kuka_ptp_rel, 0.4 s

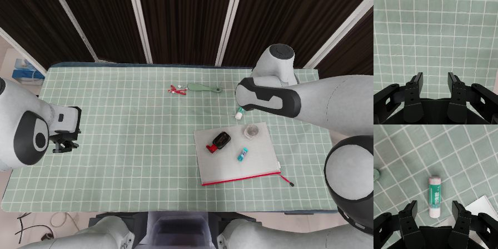R joints -34 22 29 -127 -19 145 -9, 547 -289 87, -1 0 -100, -45 -89 0, 56. L joints 11 -30 6 -162 4 131 55, 327 350 214, 0 0 -100, -100 -6 0, 41. Camera 155 -19 878, 33 -1 -94, 3 -100 2

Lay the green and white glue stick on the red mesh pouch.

R: PTP_REL {A1 1.14, A2 2.24, A3 -1.57, A4 -0.48, A5 -2.21, A6 2.54, A7 1.65}
L: GRIP(40.7)
